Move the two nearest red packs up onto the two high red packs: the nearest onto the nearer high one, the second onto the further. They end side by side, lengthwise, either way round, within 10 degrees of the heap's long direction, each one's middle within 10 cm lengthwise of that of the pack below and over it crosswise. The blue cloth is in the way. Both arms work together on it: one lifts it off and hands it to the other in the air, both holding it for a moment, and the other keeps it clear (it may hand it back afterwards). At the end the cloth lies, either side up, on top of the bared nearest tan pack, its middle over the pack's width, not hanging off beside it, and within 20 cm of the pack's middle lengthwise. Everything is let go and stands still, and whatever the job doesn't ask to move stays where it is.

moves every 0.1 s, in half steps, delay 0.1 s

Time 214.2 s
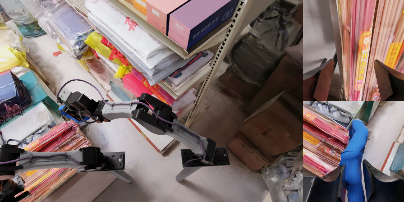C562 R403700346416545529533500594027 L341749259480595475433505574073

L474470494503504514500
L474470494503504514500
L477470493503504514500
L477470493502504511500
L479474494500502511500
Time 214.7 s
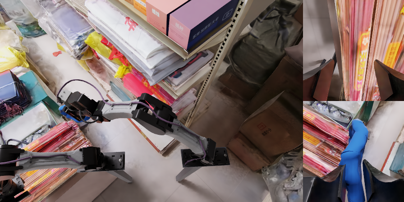C562 R403700346416545529533500594027 L340748258477594476433503574073

L484484498500502506500
L493494502
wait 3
L500510500
L497518501
L494542500
L490568498
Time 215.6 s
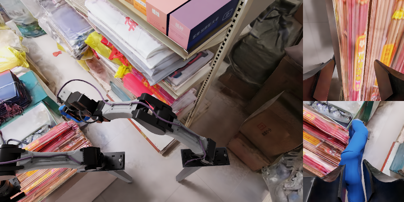C562 R403700346416545529533500594027 L338745257473593476434500575073

L492588499501502498500
L500596500
L504586501
L498568499
L494558498
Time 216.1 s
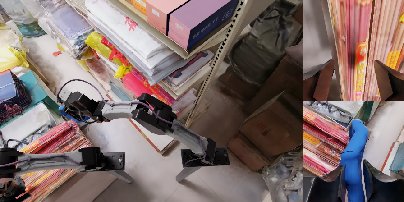C562 R403700346416545529533500594027 L337756257473593476434501575073

L496554499
L502554501
L506554502
L507552503
L507552503
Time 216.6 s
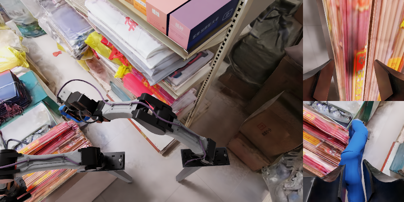C562 R403700346416545529533500594027 L336760257472593476434500575073

L507552503
L508546501
L510542502
L508536501
L507536503
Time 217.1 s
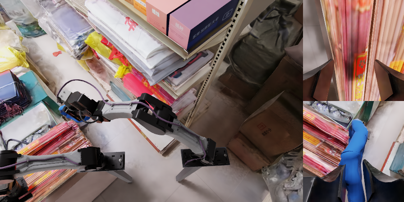C562 R403700346416545529533500594027 L336762257471593476434500576073

L509536504
L512536502
L514532503
L510520502
L502506501
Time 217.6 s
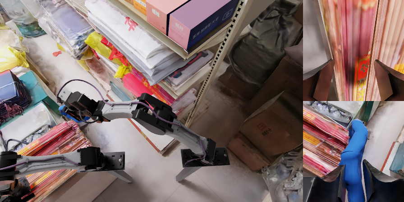C562 R403700346416545529533500594027 L337766257473593476434501576073

L496498499
L496498499
hold
hold
hold
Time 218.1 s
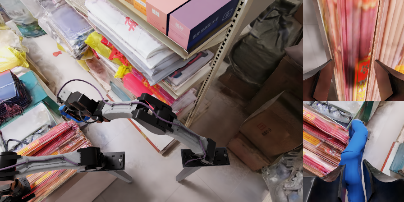C562 R403700346416545529533500594027 L337767257473593476434501576073

hold
L502500501500500500460
L502500501500500500460
L502500501500500500460
L503500499498500499460
L503500499498500499460
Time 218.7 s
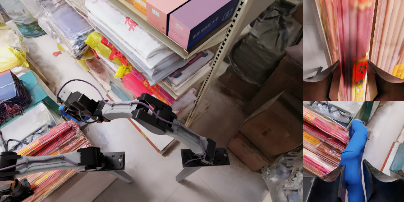C562 R403700346416545529533500594027 L336767258473593477435500576044

L503500499498500499460
L503492499
L503484499
L503464499
L503442499
L504408500
L501376498
L485358501
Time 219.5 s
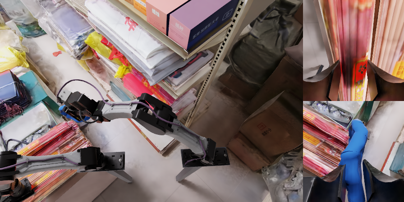C562 R403700346416545529533500594027 L339764258476594478435501576044

L469358503497500507490
L454376514496500509490
L449396527496498509490
L432416547496498509490
L420424563496498511490
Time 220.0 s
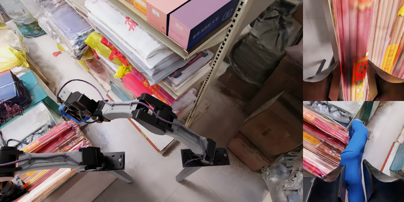C562 R403700346416545529533500594027 L338751260478595479435502576044

L425430550495498513490
L426446546496496511490
L442466538495492507490
L451478537495492502490
L463486529493492502490
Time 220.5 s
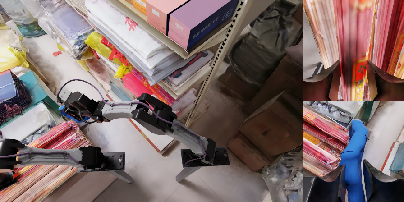C562 R403700346416545529533500594027 L325744271473594480437499578044

L471488530496494500490
L471486525495494502490
L467484519494494504490
L466482515493494506490
L467480513493494506490
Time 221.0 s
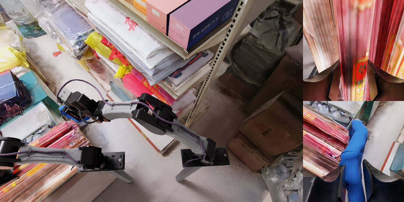C562 R403700346416545529533500594027 L323747276476595479436500577044

L470478512493494506490
L470480512493496506490
L470480512493496506490
L472480511495496507490
L476478508495496507490
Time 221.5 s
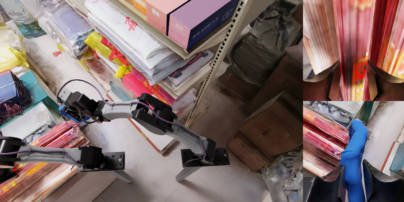C562 R403700346416545529533500594027 L320749278476595479436501577044

L479476505495496507490
L477474504495496507490
L477474504495496507490
L479474505495496507490
L479474505493496506490
L480476503495496507490
L485480501496498505490
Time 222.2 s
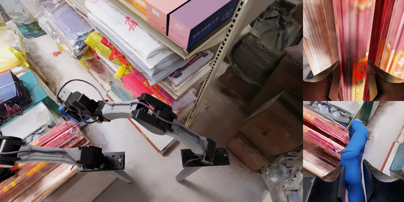C562 R403700346416545529533500594027 L319748279475594478435501576044

L493488497
L498490495
L497492497
L497492497
L496492499
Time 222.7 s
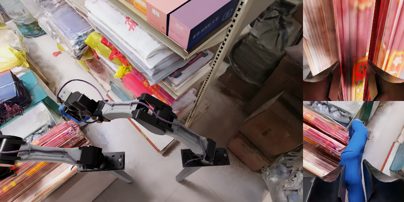C562 R403700346416545529533500594027 L318747279475594476435502576044

L494492498
L494492498
L496492499
L494492498
L496492499
L496492500
L496494500
L492496503
L489498506
L487506510
L489516511
L498524512
L506536511
L513546510500500494490
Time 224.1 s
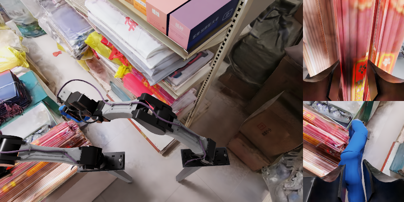C562 R403700346416545529533500594027 L314744279471593476435499576044

L516554508500500494490
L516556508500500494490
L516560508500500494490
L516562508500500494490
L514558508
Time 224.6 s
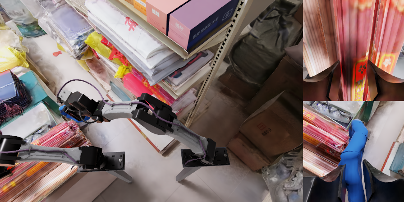C562 R403700346416545529533500594027 L315745280472593476435499576044

L512554509
L510548508
L508546507
L508546507
L508546507
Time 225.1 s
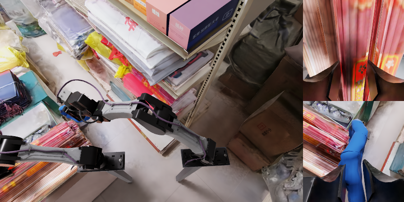C562 R403700346416545529533500594027 L315747280472593476434500576044

L510540508
L508524507
L501508503
L501506503
L501506503
L501506503
L501506503
L501506503
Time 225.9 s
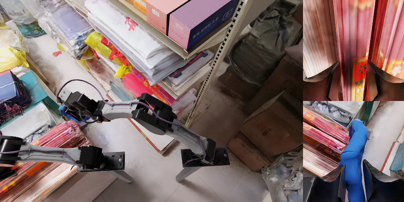C562 R403700346416545529533500594027 L316751280474593476434501576044

L502506501
L504506501
L504506501
L504506500
L505504498501500498514
L506504496501500498505
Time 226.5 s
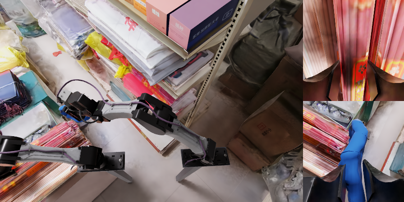C562 R403700346416545529533500594027 L315751280473593476435500576044

L507500494501500498508
L514500492
L517480494500500494500
L517458494500500494500
L517418494500500494500
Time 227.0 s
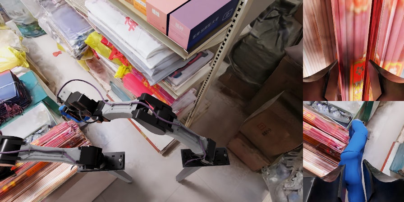C562 R403700346416545529533500594027 L314751280471593476434499576051

L519378495500500494500
L523334501501502492500
L522354500502502494500
L528348505501506492500
L553356523501512486500
L577350539502520479500
